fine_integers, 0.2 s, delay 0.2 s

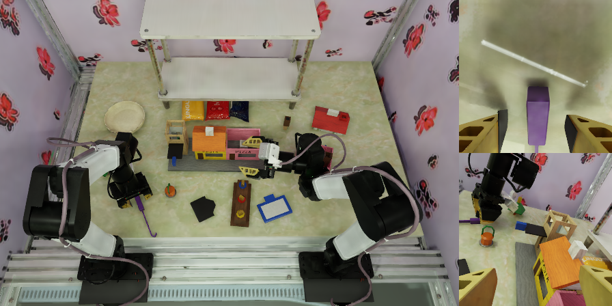R 268 -54 163, 21 97 -9, 92 -16 36, 60. L 194 271 22, -15 -7 -99, 44 -90 0, 45. Camera -166 -4 952, 49 -1 -87, -1 -100 0
26764,-5361,16268,-12634,-14772,-15590,6008,19410,27114,2222,30156,7057,-2555,4506

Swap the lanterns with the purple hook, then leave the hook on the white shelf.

26766,-5357,16278,-12626,-14770,-15593,5980,19038,26726,1422,30200,6972,-2457,4528
